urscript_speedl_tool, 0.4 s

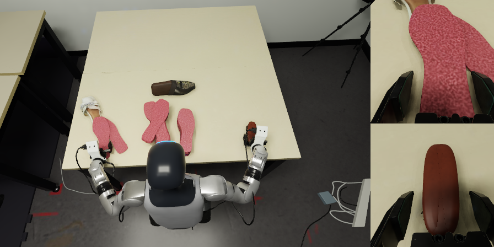R 328 994 440, 9 58 81, 99 1 -12, 69. L -433 1016 408, -14 41 90, 99 0 16, 71. Camera 1031, -1 89 46, 100 1 0

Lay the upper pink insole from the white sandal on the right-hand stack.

speedl(in_tool([0.001, 0.000, -0.001, 0.00, 0.00, 0.00]), a=5) # right
rq_move(42) # right
speedl(in_tool([0.000, 0.000, 0.001, 0.00, 0.00, 0.00]), a=5) # left
rq_move(37) # left
